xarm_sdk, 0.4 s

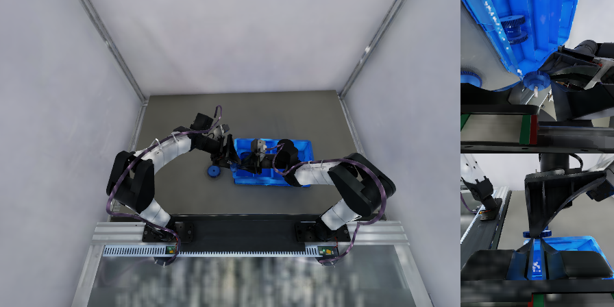R 241 9 134, 9 99 -11, 99 -10 -3, 12. L 250 36 139, -6 -80 -60, -12 -59 80, 61. Camera -103 19 855, 48 4 -87, 0 -100 -4
right.set_servo_cartesian([240.5, 9.2, 133.8, -163.9, -83.5, 68.5])
right.set_gripper_position(118)
left.set_servo_cartesian([250.1, 36.3, 138.9, 126.8, -3.3, -6.6])
left.set_gripper_position(617)

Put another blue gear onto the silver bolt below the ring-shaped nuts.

right.set_servo_cartesian([240.6, 10.7, 137.9, -168.7, -84.3, 73.6])
right.set_gripper_position(0)
left.set_servo_cartesian([250.2, 39.0, 142.9, 126.8, -3.3, -7.1])
left.set_gripper_position(850)
